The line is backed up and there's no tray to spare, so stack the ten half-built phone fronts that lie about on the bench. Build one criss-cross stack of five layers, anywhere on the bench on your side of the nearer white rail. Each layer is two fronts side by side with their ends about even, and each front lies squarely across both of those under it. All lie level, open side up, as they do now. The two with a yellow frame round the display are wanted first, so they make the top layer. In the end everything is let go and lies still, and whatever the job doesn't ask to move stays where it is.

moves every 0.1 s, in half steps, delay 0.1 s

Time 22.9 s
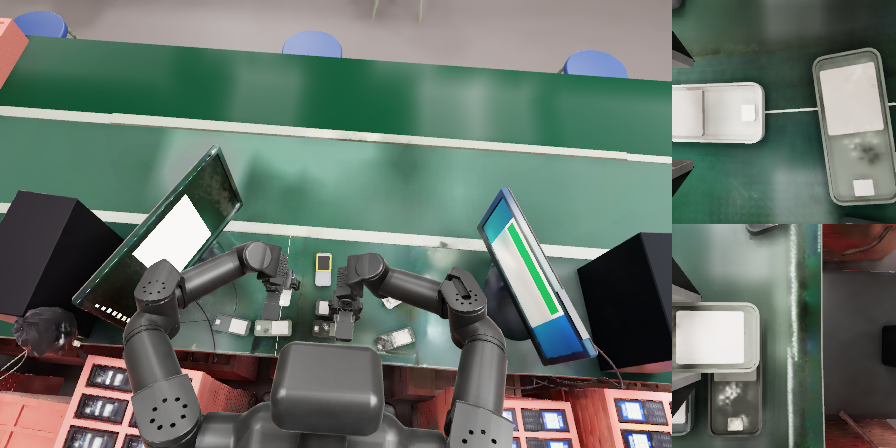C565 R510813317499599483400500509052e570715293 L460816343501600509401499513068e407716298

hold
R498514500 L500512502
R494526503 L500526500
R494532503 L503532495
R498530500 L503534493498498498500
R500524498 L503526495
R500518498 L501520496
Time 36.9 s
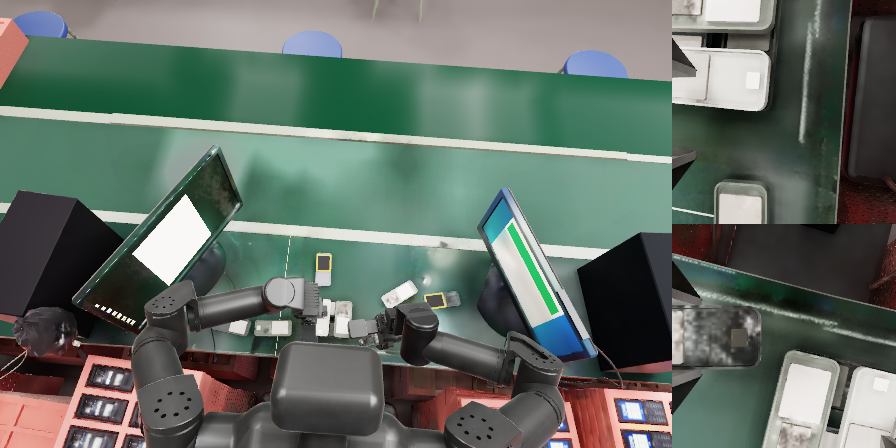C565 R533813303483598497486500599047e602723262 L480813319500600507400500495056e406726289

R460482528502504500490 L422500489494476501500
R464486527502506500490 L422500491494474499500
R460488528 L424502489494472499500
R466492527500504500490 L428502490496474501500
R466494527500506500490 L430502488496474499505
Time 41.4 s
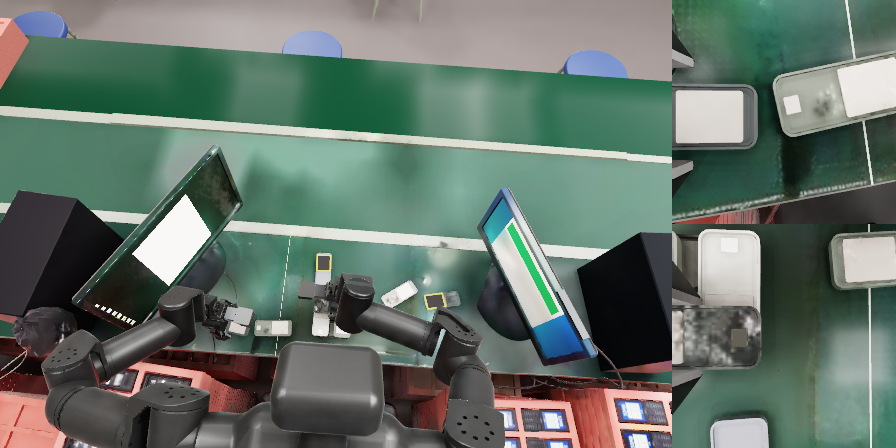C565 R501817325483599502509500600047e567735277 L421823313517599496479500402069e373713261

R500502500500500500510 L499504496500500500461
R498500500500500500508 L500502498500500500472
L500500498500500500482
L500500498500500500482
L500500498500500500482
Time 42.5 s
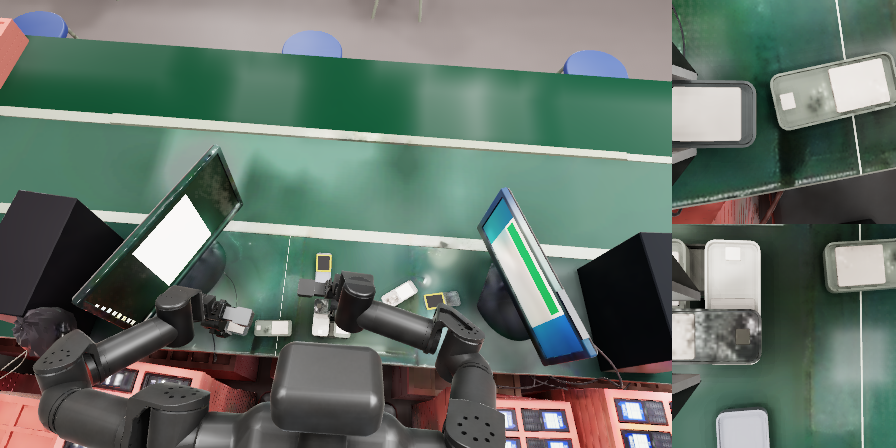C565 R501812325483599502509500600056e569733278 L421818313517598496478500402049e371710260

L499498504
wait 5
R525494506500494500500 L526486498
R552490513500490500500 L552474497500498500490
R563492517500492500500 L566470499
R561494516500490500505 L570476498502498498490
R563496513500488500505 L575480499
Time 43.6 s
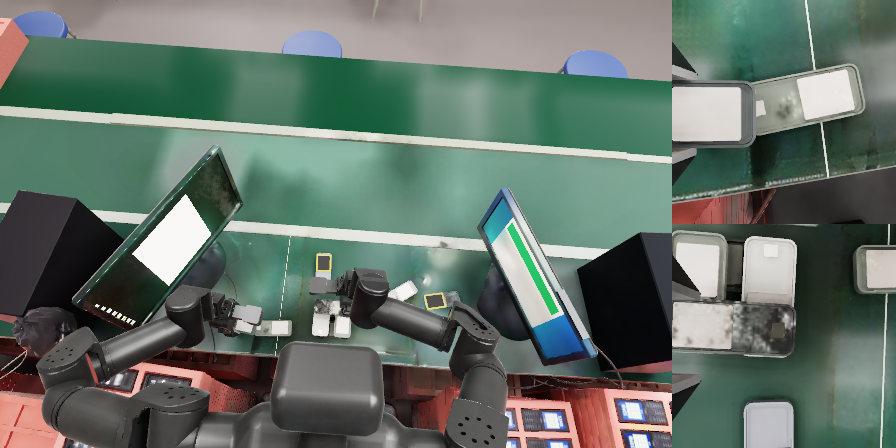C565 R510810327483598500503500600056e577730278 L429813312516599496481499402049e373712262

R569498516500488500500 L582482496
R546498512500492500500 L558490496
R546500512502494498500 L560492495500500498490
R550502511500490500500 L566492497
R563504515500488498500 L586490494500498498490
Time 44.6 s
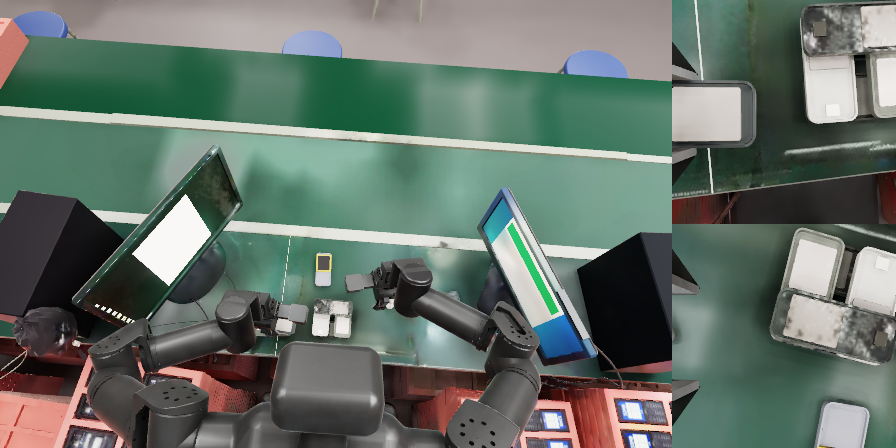C565 R534810333482598497483500599065e593722275 L459809311516599497485499401049e387728270

R536506511500492498500 L558496496
R538506509500490500500 L564500497
R550508511502490500500 L582498494500500498490
R534506509502494500500 L554498496
R532506510500492498505 L554500496502498498490
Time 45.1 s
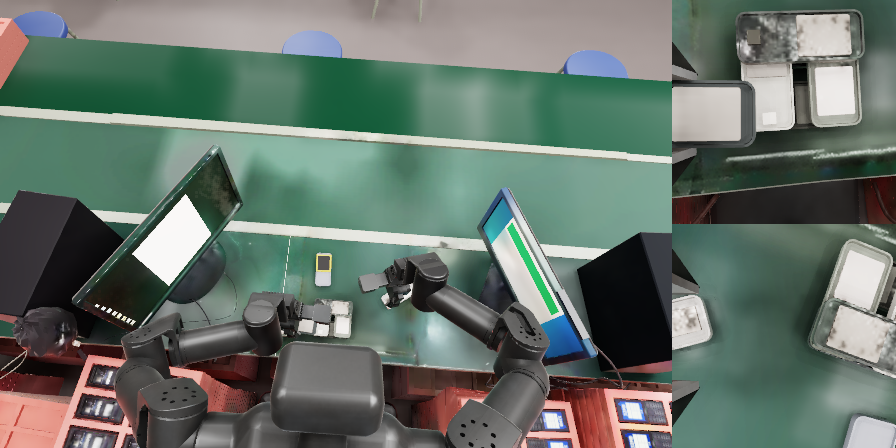C565 R543811335483598496474500597065e596719274 L474808310516599497486499401049e399734275

R534508509500486500505 L564502497
R536508511500490500500e503500495 L568500492
R536510509500490498500 L558500496500500500490
R527510506500488500500 L548502499500496500490
R525510505500490500500 L546502497e544520498
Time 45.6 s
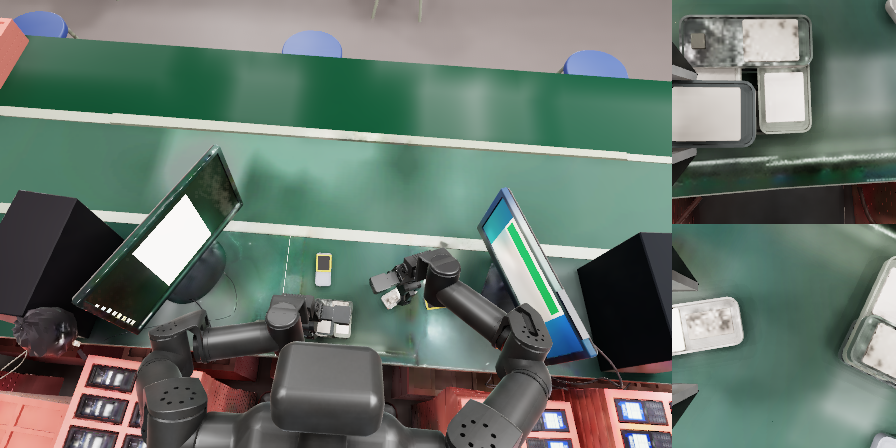C565 R551814337483598493463500593069e597718275 L489809310517599498489500401049e411738278

R515506506 L528502498e527516492
R511506506500494500500 L525506490
R509506505500490500500 L523504495
R513506504502492500500 L523502495500498500490
R509504505502494500500 L520502497
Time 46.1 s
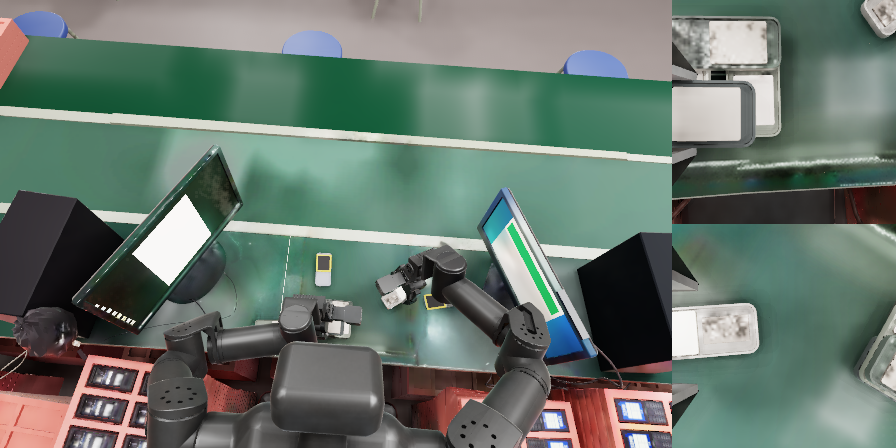C565 R554815337484598492456500590069e596718275 L494809309517599498490500401049e417741278

R508504503500494500500 L518502497
R507502503 L510500501
R505504503500496500500 L510500499e512510488
R505504503 L512502498500498500490e514512486
R505506503500494498500 L515506492
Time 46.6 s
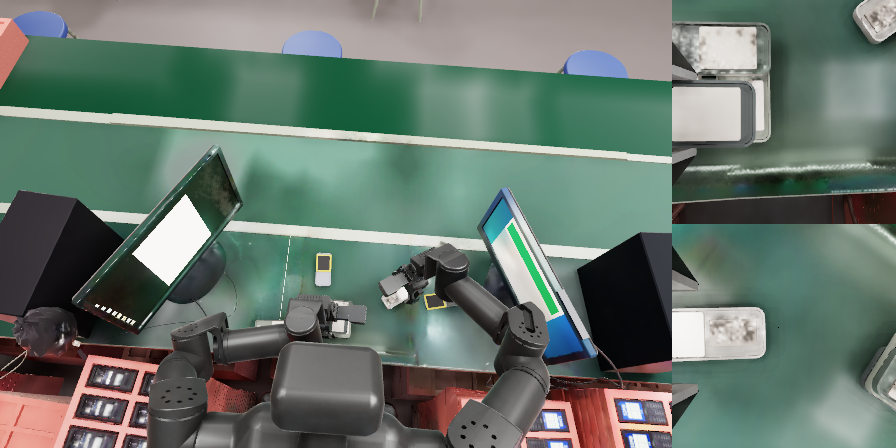C565 R556816338484598492452500588069e596718276 L497809310516599499491500400049e420742278

R505506503500494500500 L513504494
L508502497
L504500497
hold
hold
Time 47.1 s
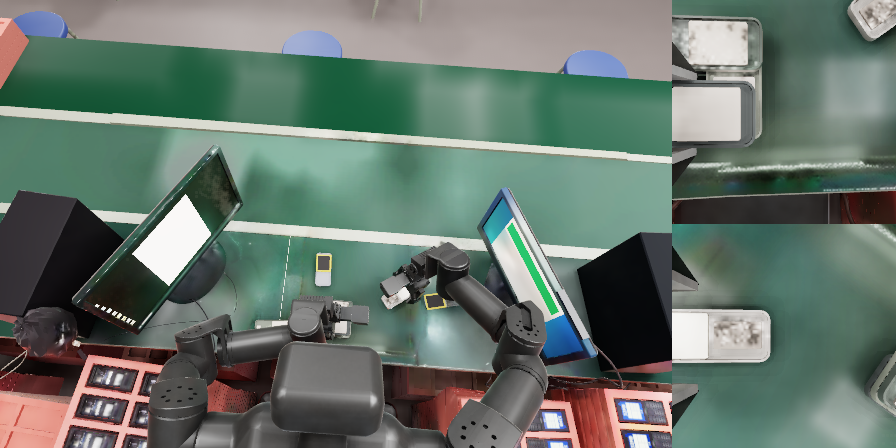C565 R556816338485598491450500587069e595718277 L498810309517599498491500400049e422743277

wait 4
R497512496 L502512498
R495524495 L500524498
R495532491 L498532498
R495534491 L498532498
R497526492 L500524498
R499518494 L500516498
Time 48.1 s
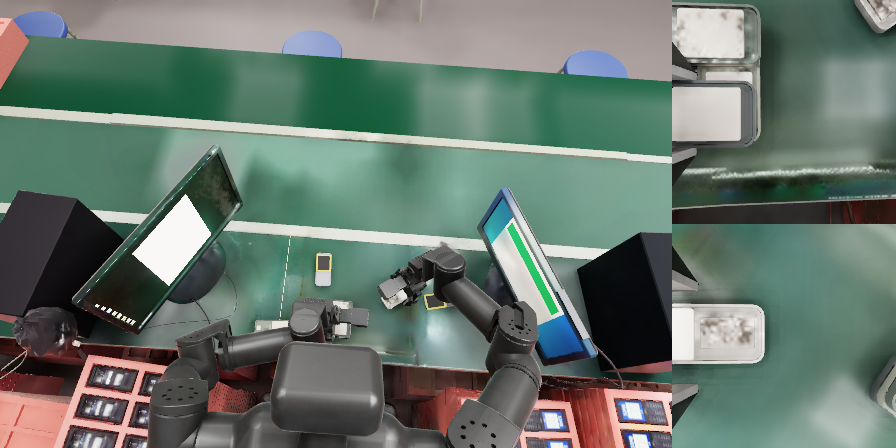C565 R555822337484598491450500587069e592720278 L498816309517599499491500400049e423745275

R502510498500500498460 L500508500500498500514
R502504498500500498460 L500502500500498500506
R500502498500500500468
R500502498500500500482
R500502498500500500482
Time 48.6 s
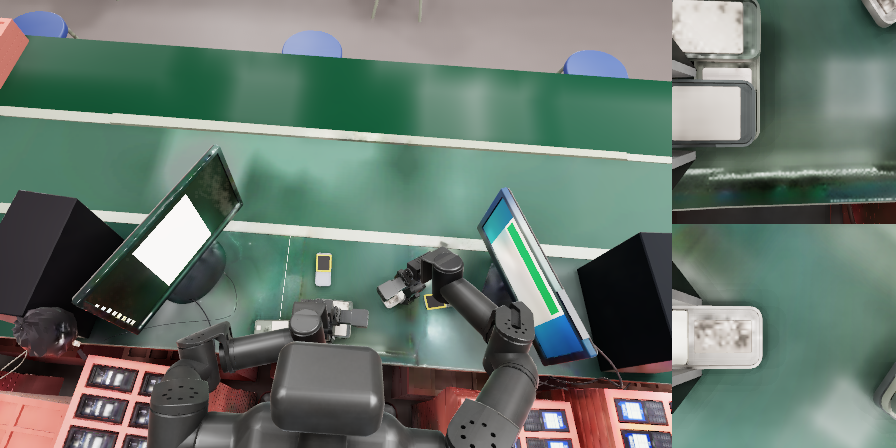C565 R555824337485598491450500587046e592720278 L498817309517599499492500400055e423745274

R500500498500500500482
R500478500 L500478502
R500454500 L500454502
R501464504 L499464506
R501484504 L497488507e497500496
L496500501e499504490
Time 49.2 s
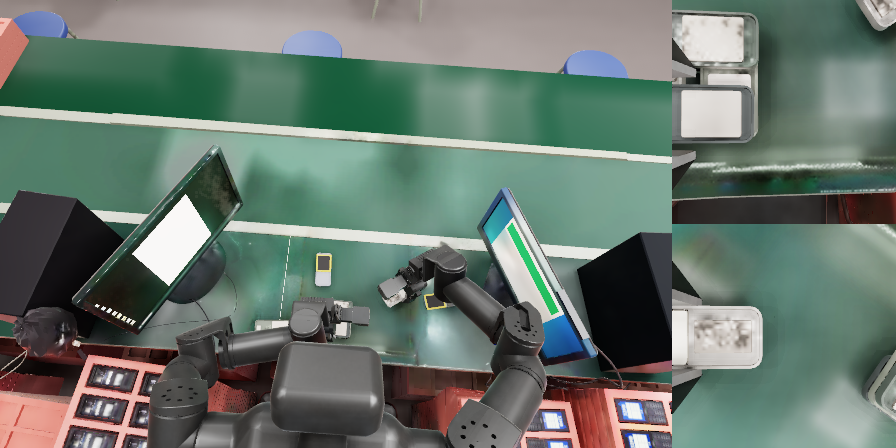C565 R555818337485598492450500587046e594719277 L499811310517599499492501400055e423744276

L497504496
hold
hold
hold
hold
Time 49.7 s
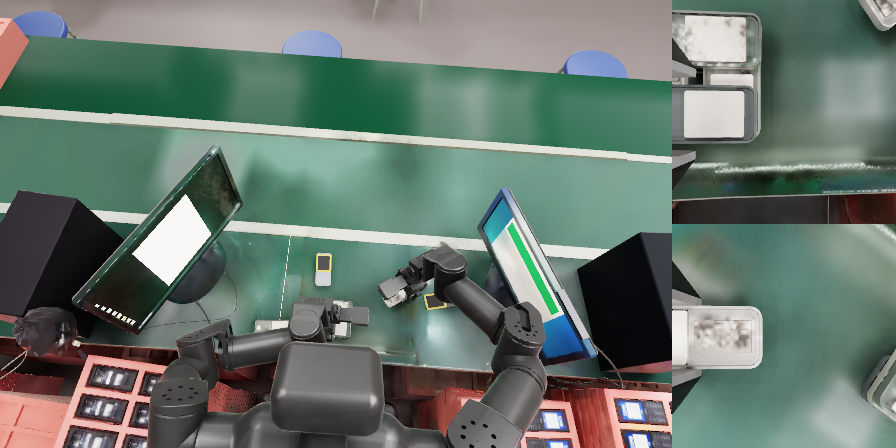C565 R555818337485598491450500587046e595718276 L498811309517599499492500400055e421744275

R483476494500492500490 L470496502
R468454486500482500490 L440490503
R466454491502480500490 L438492503
R460468486502480500490 L441496500500498500505
R446476477500478500490 L439498499498498500505
R433478471500476500490 L429500500498496500500
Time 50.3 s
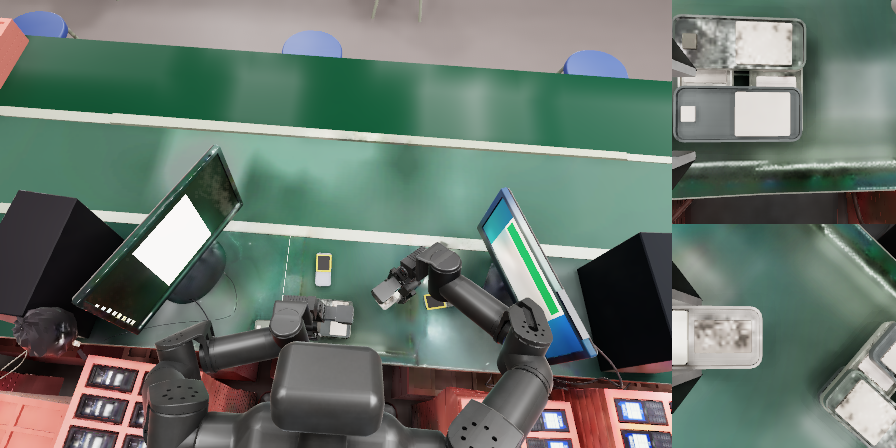C565 R547810333486599489438500579046e596716277 L486810310517599499492500400057e411742272

R431482471500474500490 L432502502e449492465
R429488472500472502490 L433504499500496500500e450492463
R438492475500474502490 L441506496
R437494473500472500490e473516510 L441506498500496500505
R433496471500470500490e467518513 L437508501500496500505
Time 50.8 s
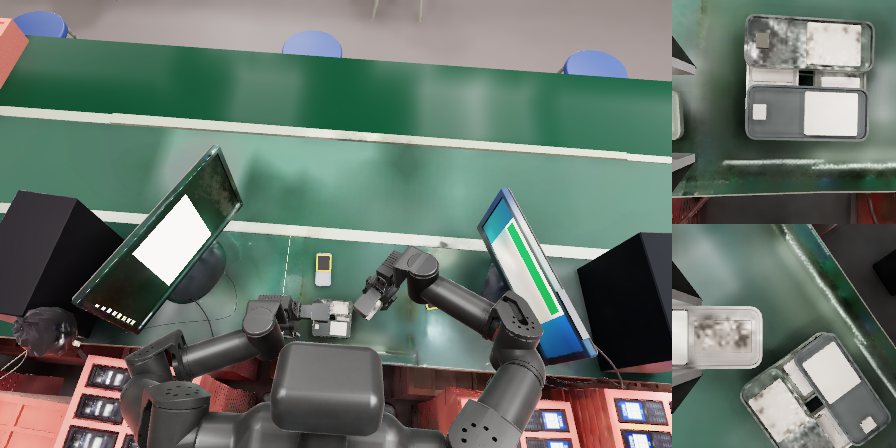C565 R532806327489599487422500563046e592716280 L471810311518598499495500400060e399739266

R444498478500478502490 L451508499
R450500479500476500490 L455508498
R452502479500470500490 L457508498500498500500
R460502486500478500490 L462508499
R472504490500480500490 L469510498498498502506
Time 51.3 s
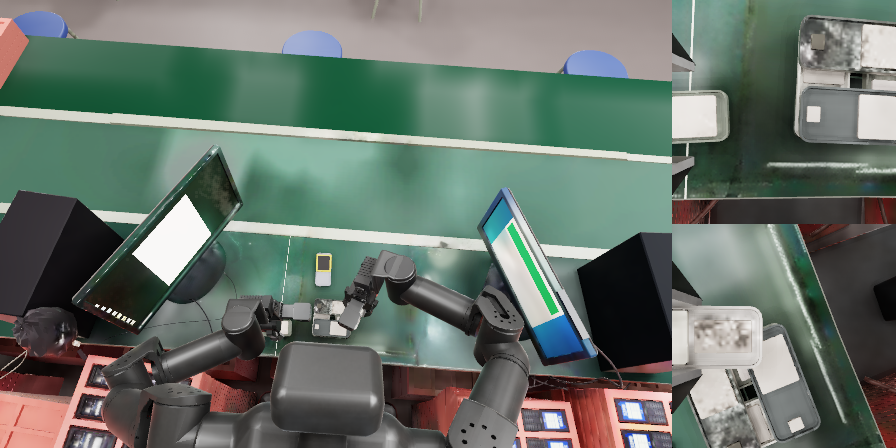C565 R517806321492598484409500542046e585719284 L459812311517598500497500400063e391736260

R474504490500476500490 L474510500500498500506
R472502490500478500490 L474510500
R483502496502488500490 L482506499
R488504498502486500490 L486506498498498502500
R487504496500482500490 L486508500
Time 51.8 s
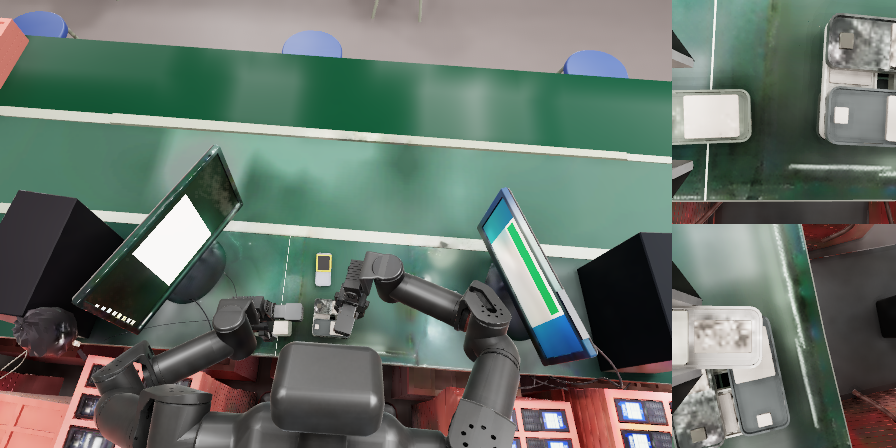C565 R512806318495599484404500527046e580719287 L454814311517598500498500400069e388734258

R485504496500484500490 L486508498
R490504497500488500490 L488506500
R492502497500490500490 L490506499500498500500
R492502499500488500490 L492506499
R490504497500486500490 L492506497
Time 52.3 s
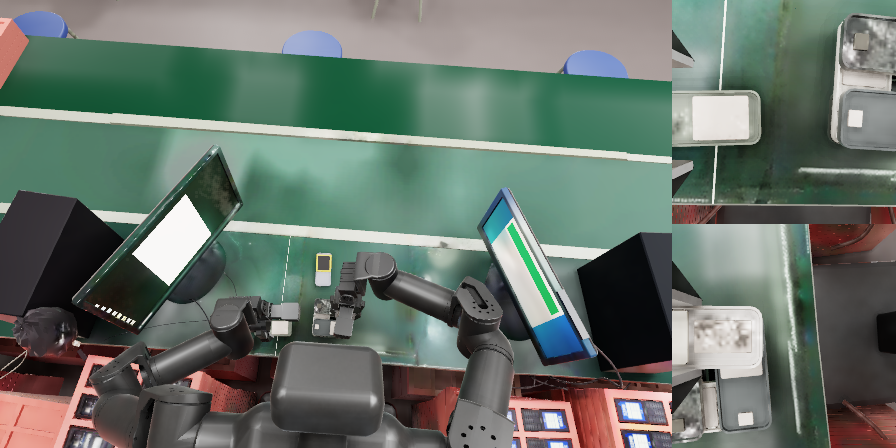C565 R510807317497598483401500516046e576718288 L452815311517599500499500400069e388734258

R490504497502486500490 L492506497500498500500
R494504499502490500490 L492506499
L496504499
hold
hold
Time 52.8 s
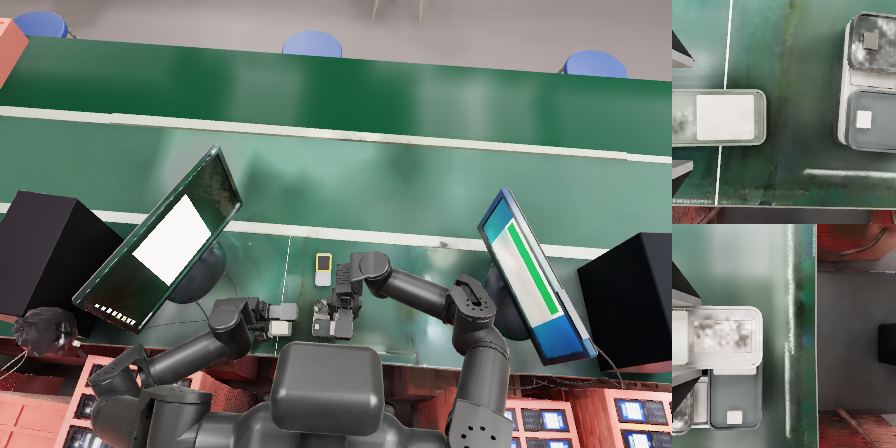C565 R508807317498599483400500508046e573718290 L451816311517599500500500400069e388734257

hold
R500512502 L504512497
R500524502 L509526495
R500530500 L513532492
R500532498 L513532494498498500500
R500524498 L508524497
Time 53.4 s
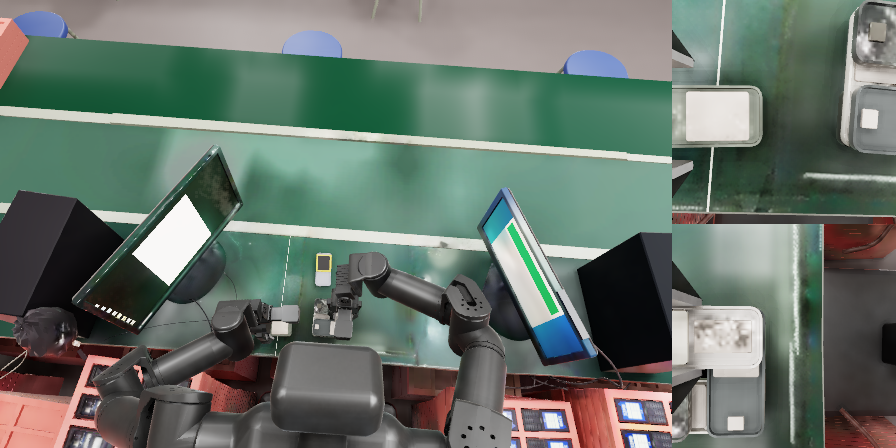C565 R508811318498599484400499508046e572719290 L452820311517599500500500400069e389735257

R499518496 L508516497
R500510498498500498514 L504508497500502498461
R500504498498500498510 L504504497500502498461
R500500498500500500508 L502500500500500500472
L500500500500500500482
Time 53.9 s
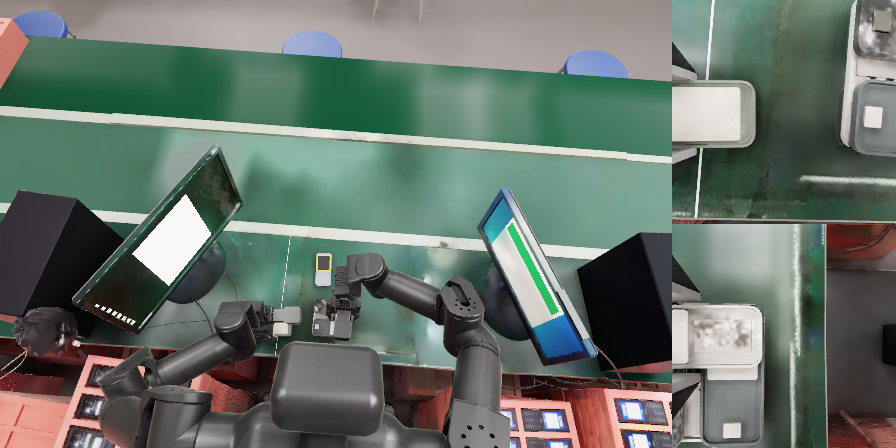C565 R508814318499599483400500508055e569720290 L453823310517598500501500400049e391737256

L500500500500500500482
L500500500500500500482
R500478500 L500478500
R500456500 L500454500
R500464502 L501464504
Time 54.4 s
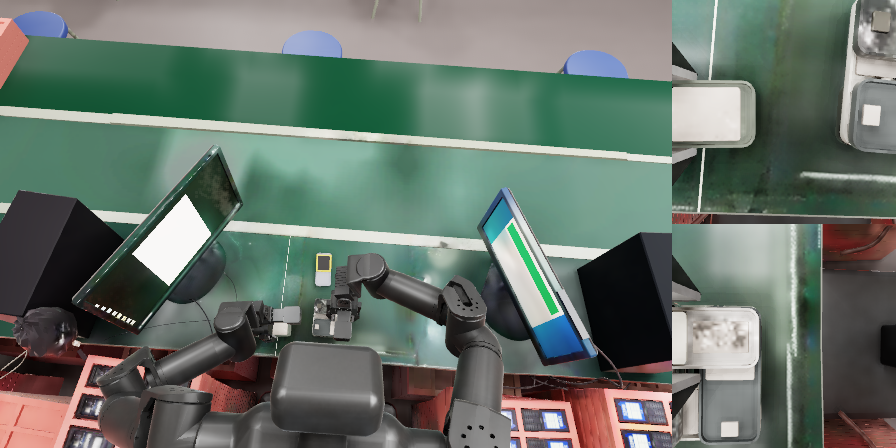C565 R508812317499598482400500508055e571720290 L453821310517599499501499400049e390736256

R501486504 L501486506
hold
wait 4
R529496506500510500500 L507480503500510500490
R558492510500518500500 L515462504500520500490
R562494511502518500500 L515462508502520500490
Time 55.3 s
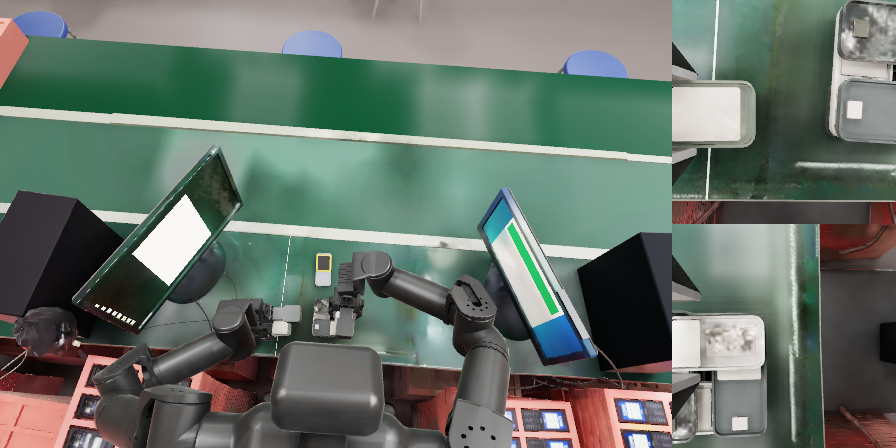C565 R512808318498599483401500512055e575718289 L454816310517599498496499400049e389735258

R560496508502516500505 L522472509502522500490
R562496509500520500505 L527478508500526500490
R572498512500524500500 L532478510500526500490
R572498512502522500500 L534482511502526500490
R572500510502522500500 L536486509502528500490
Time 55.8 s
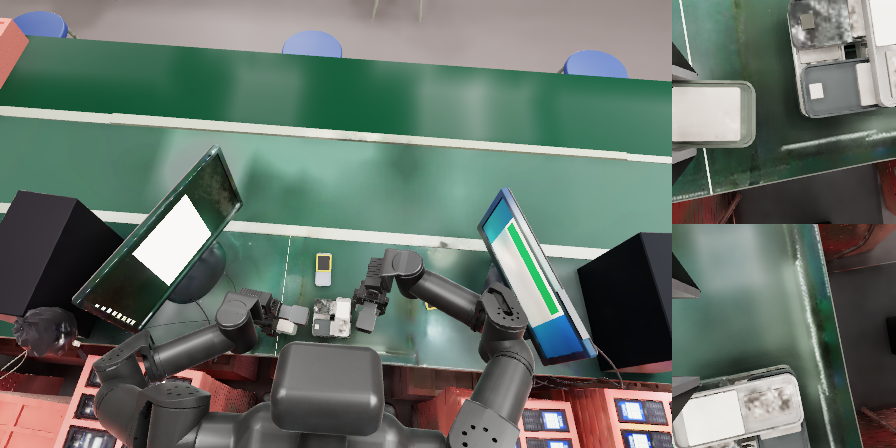C565 R531807322495599485405500531059e589715283 L461808312516599495473500404049e389732265

R570500512502522500500e542500466 L536488509500528500490
R572502512502524500506e538502466 L536488511500528500490
R572504510500524500506 L538490511502528500490
R566504509500522500500 L534492509502526500490
R566506511502524500500 L534494509500528500490
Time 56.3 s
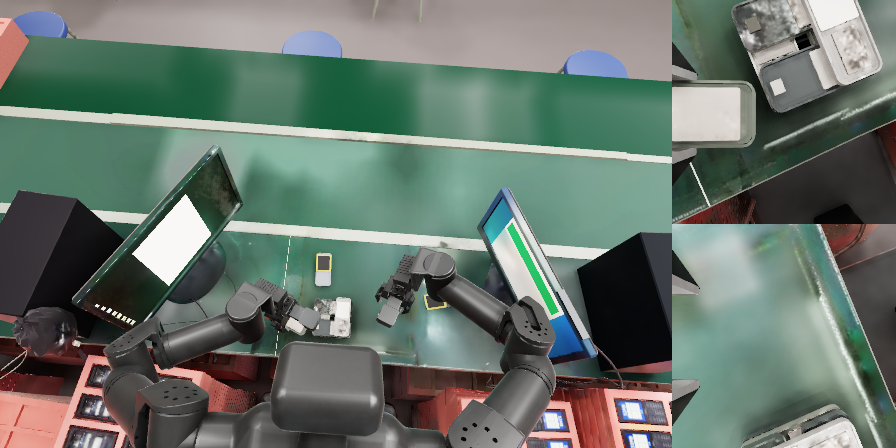C565 R547807325493599487412500548064e598714276 L468806313515599492452500412049e393732271

R572508512502526500500 L536496511500532500490
R562506509500522498500 L532496510500526500490
R560506510500524498506 L530496510500526500490
R564508511502528500506 L533498507500534498490
R554508508502522498500 L527498506502524498490
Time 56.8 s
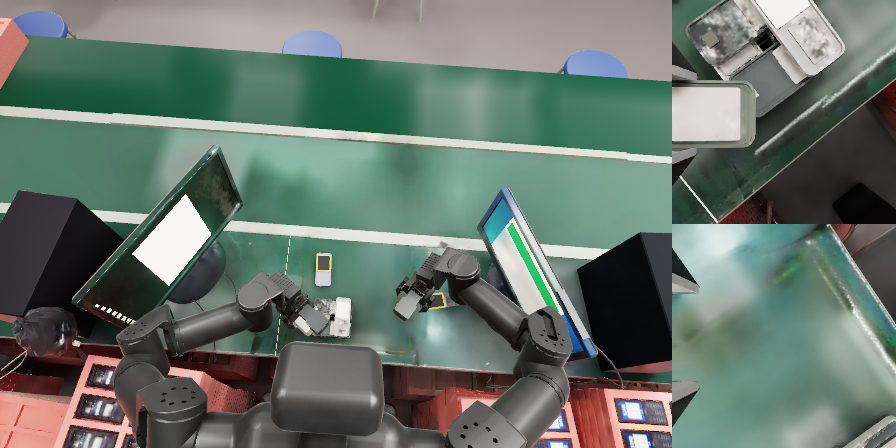C565 R564808328491599490426500567069e604712271 L477805315512598487428500430049e399731279

R550510507502522498500 L525498508502526500490
R554512508502528500500 L531500506500536500490
R570514508500534498500e512510474 L534500509500540500490
R562514509500534498500e509512477 L532500510500540500490
R551518507502534498500 L528500510500540500490
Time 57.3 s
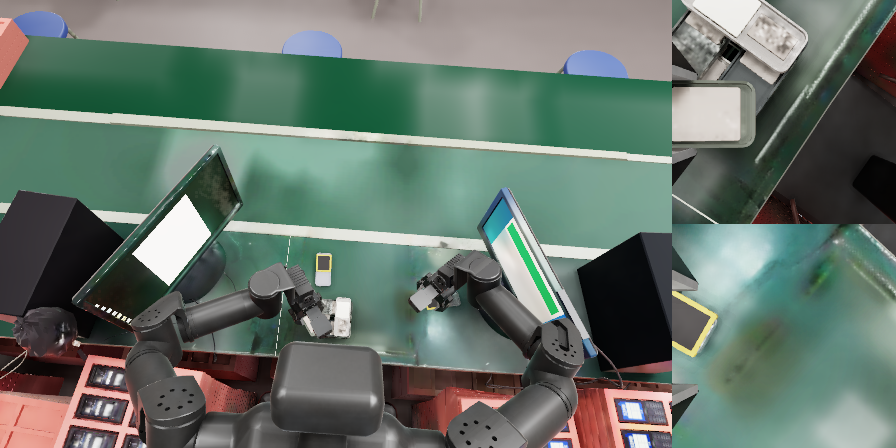C565 R578811331490599494445500583069e607712266 L483806316508598484411500455049e405730286

R543516504502532498500 L525500508500536500490
R526510500500520498500 L517500508500522500490e528502514
R522510501500518498500 L515500504500522500490e526502512
R521510503500522500500 L514502502500526500490
R523510503500520500500 L515502504500526500490
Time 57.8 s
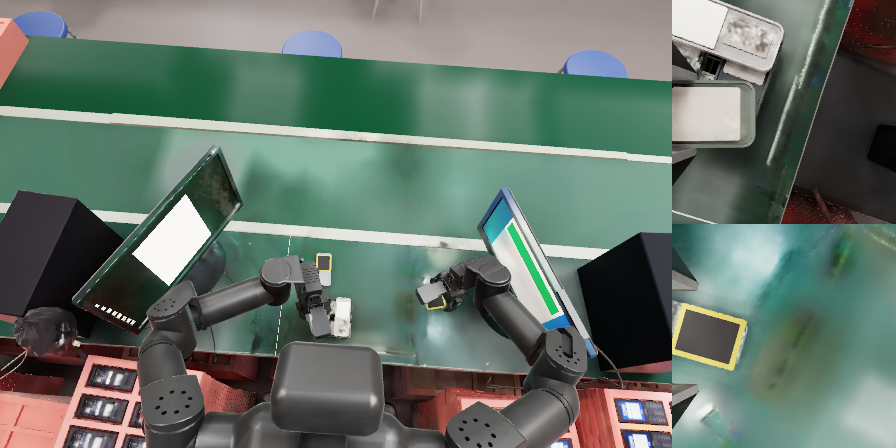C565 R585813332490599496464500593070e608714264 L487806317503598483402500479049e413729291

R518510501500520498500 L515500506500524500490
R514510502502518498500 L510500503500522500490
R508508499502516500500 L510500503500518500490
R508506499500514500500 L508502503500518500490
R504504499500508500500 L508500501500512500490
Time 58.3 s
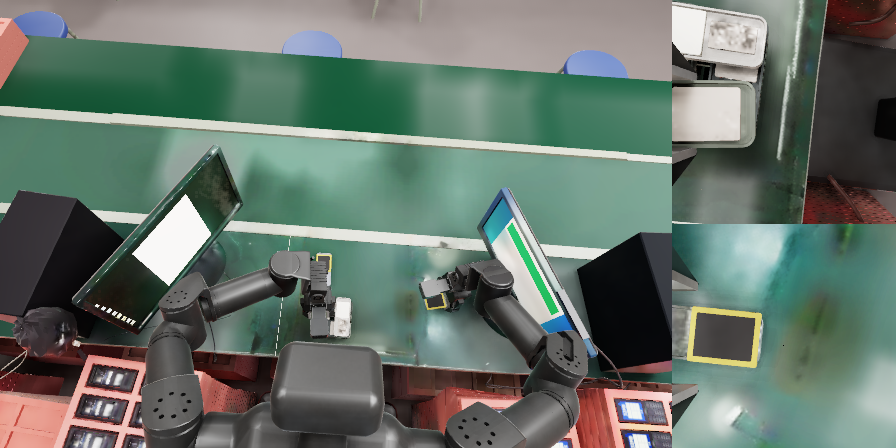C565 R589815332491600498478500598070e609715262 L489806318500598482400500496049e418727295

R504504501500510500500 L506500501502512500490
R506506501500514498500 L508502501500516500490
R504506499500512498500 L508502501500516500490
R496504499 L506500501500508500490
R496502501
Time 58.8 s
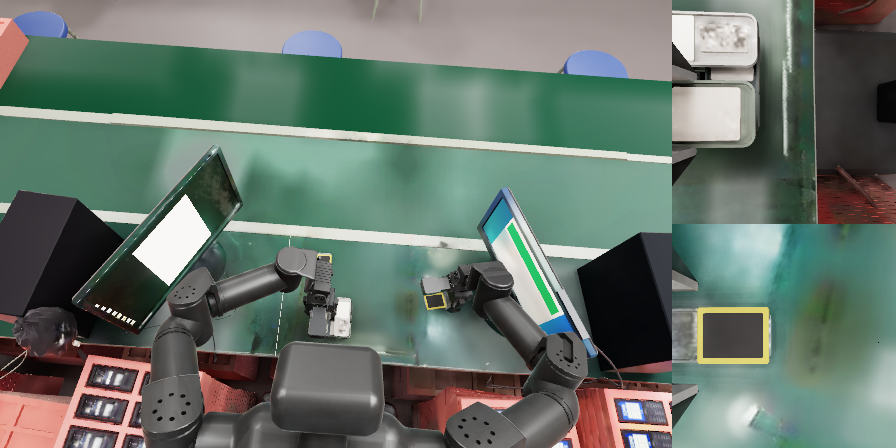C565 R591816332492600498488501599070e608715262 L490807318498599483400499508049e421726297

R496502501
hold
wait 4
R498512498 L502512502
R495526497 L503524506
R495534495 L501530504
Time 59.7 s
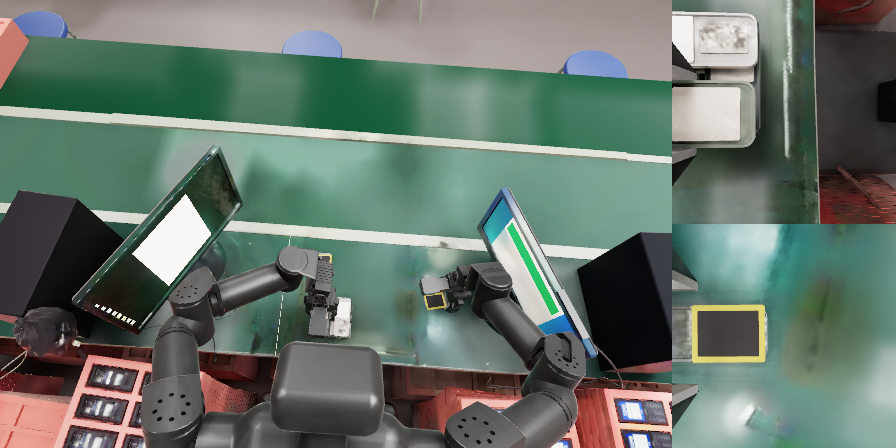C565 R590818333492600499488500599070e608716262 L491808319498599483400500509049e423726297

R497534494 L500532500
R499524496 L500526498
R501518496 L499518496
R502510498500500500460 L500508498500500500514
R502504498500500500460 L499504496500500500507
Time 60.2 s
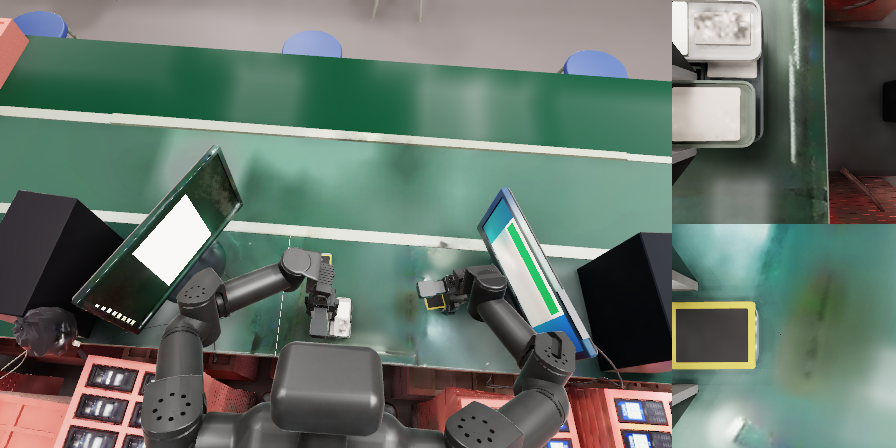C565 R589824332492600499488500599065e605719263 L491814319498599483400500509050e426727297

R502502500500500500470 L499504496
R502500500500500500483 L500504498
R502500500500500500483
R502500500500500500483
R502478500 L500478498
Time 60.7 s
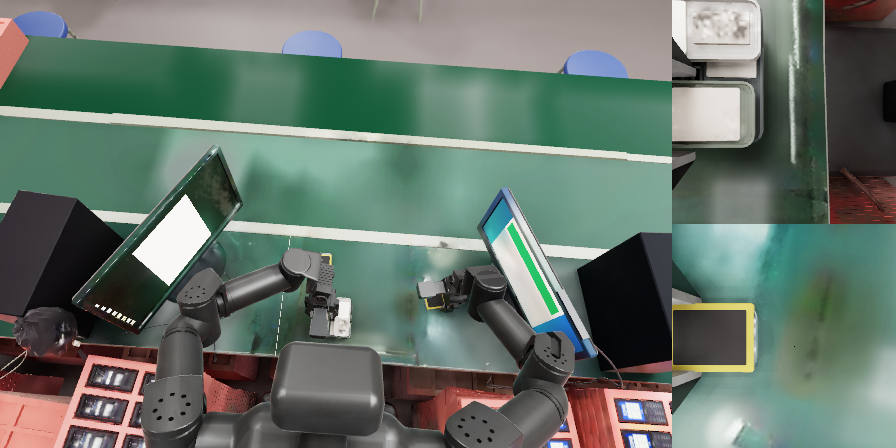C565 R589824332491600499488500599047e605719263 L491814319498599483400500509056e425727297

R502454500 L500454498
R502462502 L500464502
R501484504 L499486506
L497498505
L497498505
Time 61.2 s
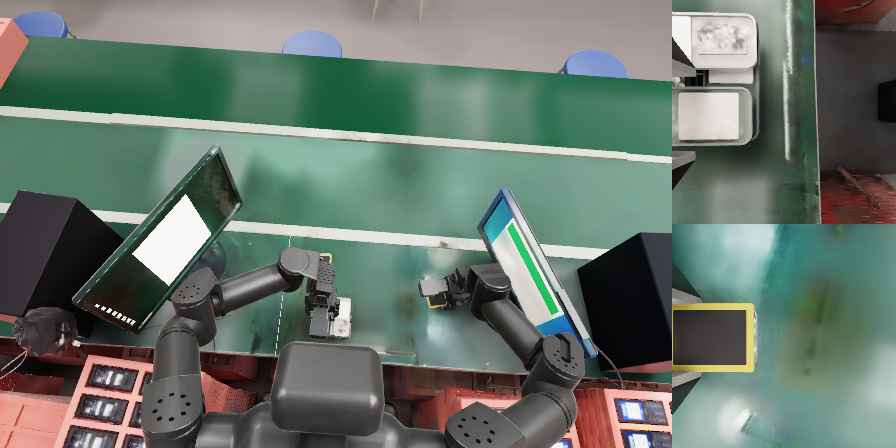C565 R590818332491600499488500599047e608716262 L491808319498599483400500509056e422726297

L499498504
L499498504
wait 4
R480478499 L481488497
R461454497500502500490 L464476491
R460452500 L463478493
R454466501502502500490 L466486491
